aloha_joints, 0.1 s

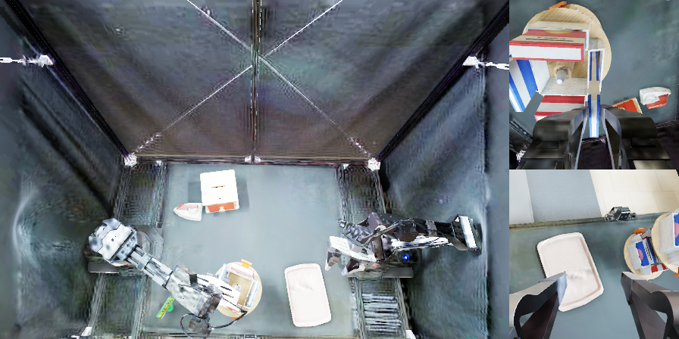R joints -2 -45 31 30 79 98, -103 -261 318, -48 38 -79, 23 93 30, 51. L joints -30 11 -24 18 107 82, -133 98 305, 32 -7 -95, 31 95 3, 11. Camera -224 9 1256, 44 -1 -90, 1 -100 2
[-0.517, 0.198, -0.414, 0.318, 1.871, 1.438, 0.17, -0.032, -0.778, 0.544, 0.525, 1.380, 1.710, 0.84]

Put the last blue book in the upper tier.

[-0.548, 0.194, -0.386, 0.359, 1.864, 1.408, 0.00, -0.032, -0.778, 0.544, 0.525, 1.380, 1.710, 0.86]
